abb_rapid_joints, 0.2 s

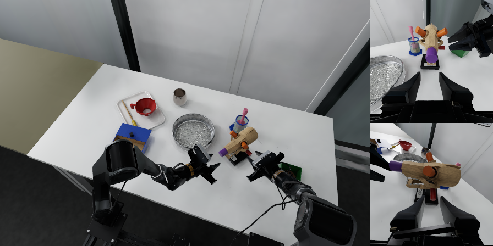R joints -5 99 -33 -68 -48 15, 362 -182 119, 65 61 -45, 75 -61 26, 33. L joints -54 108 -37 -22 -46 8, 303 -29 96, 73 -55 -40, -60 -80 1, 43. Camera -109 -50 928, 55 19 -82, 33 -95 -1
T_ROB_R: MoveAbsJ [-4.6,98.6,-33.3,-68.0,-48.5,15.5], vmax, fine, tool0;
T_ROB_R: g_MoveTo 33.3;
T_ROB_L: MoveAbsJ [-53.7,107.8,-37.5,-21.6,-45.5,8.4], vmax, fine, tool0;
T_ROB_L: g_MoveTo 42.7;

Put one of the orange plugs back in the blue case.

T_ROB_R: MoveAbsJ [-1.1,92.2,-31.1,-58.9,-40.2,11.3], vmax, fine, tool0;
T_ROB_R: g_MoveTo 33.5;
T_ROB_L: MoveAbsJ [-54.5,100.1,-29.2,-21.1,-46.7,-0.1], vmax, fine, tool0;
T_ROB_L: g_MoveTo 36.1;
